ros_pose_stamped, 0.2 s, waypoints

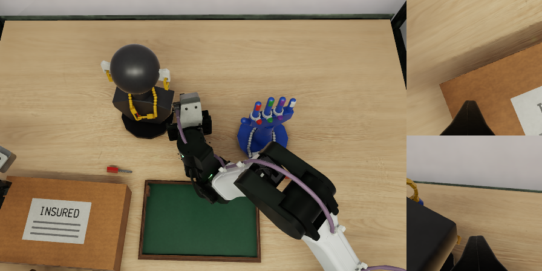R 445 35 84, 98 18 -9, 18 -98 2, 0. L 228 402 114, 43 -19 -88, -46 -89 -3, 0. Camera 6 -1 871, 40 -1 -92, -1 -100 1
right_pose: {position: {x: 0.4453, y: 0.0346, z: 0.0840}, orientation: {x: -0.735, y: -0.072, z: -0.672, w: 0.055}}
right_gripper: {position: 0.0000}
left_pose: {position: {x: 0.2282, y: 0.4022, z: 0.1144}, orientation: {x: 0.941, y: -0.235, z: 0.238, w: 0.043}}
left_gripper: {position: 0.0000}

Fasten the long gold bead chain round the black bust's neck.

right_pose: {position: {x: 0.4471, y: 0.0326, z: 0.0838}, orientation: {x: -0.735, y: -0.064, z: -0.672, w: 0.058}}
left_pose: {position: {x: 0.2031, y: 0.4231, z: 0.1120}, orientation: {x: 0.974, y: -0.140, z: 0.152, w: 0.088}}
